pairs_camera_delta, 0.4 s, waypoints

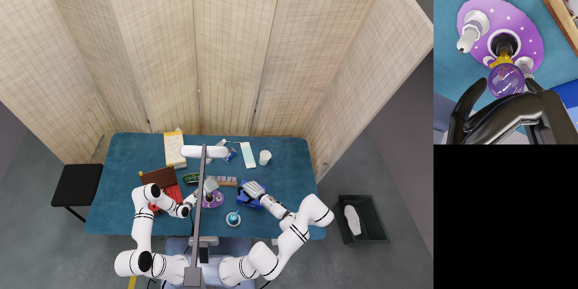R 132 288 1259, -67 61 42, -45 -78 43, 36, tips -24 100 116, -42 128 139, -43 79 93, -54 79 74, -68 84 61. L -42 275 1379, 15 68 72, 73 -57 39, 45, tips 33 89 124, 53 129 137, 49 78 87, 63 78 74, 72 83 55. Camera 1402, 2 -56 -83

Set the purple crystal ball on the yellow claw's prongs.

R: position x=+0 y=+0 z=+0 rotation rx=+0.1 ry=+0.0 rz=+0.0 grip=+6 thumb thumb_x=+0 thumb_y=+0 thumb_z=+0 index index_x=+0 index_y=-1 index_z=+0 middle middle_x=+0 middle_y=+0 middle_z=+0 ring ring_x=+0 ring_y=+0 ring_z=+0 | L: position x=-1 y=+1 z=+4 rotation rx=-0.1 ry=+0.0 rz=+0.0 grip=-15 thumb thumb_x=+0 thumb_y=+0 thumb_z=+0 index index_x=+0 index_y=+0 index_z=+0
